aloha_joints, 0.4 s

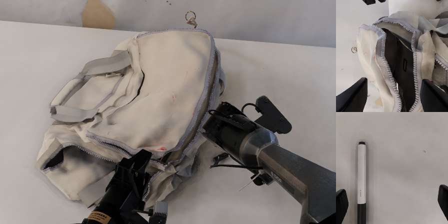R joints 36 111 -73 -31 58 105, 359 -167 85, 30 -36 -88, -79 -61 -2, 98. L joints -71 98 -27 -61 -61 111, 271 46 139, 92 -28 -28, -27 8 -96, 55. Camera 0 -37 730, 56 8 -82, 13 -99 0
[-1.247, 1.705, -0.476, -1.062, -1.062, 1.934, 0.56, 0.632, 1.940, -1.282, -0.540, 1.020, 1.837, 0.99]

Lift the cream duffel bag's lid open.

[-1.241, 1.691, -0.492, -1.064, -1.066, 1.928, 0.56, 0.632, 1.941, -1.278, -0.541, 1.022, 1.838, 1.00]
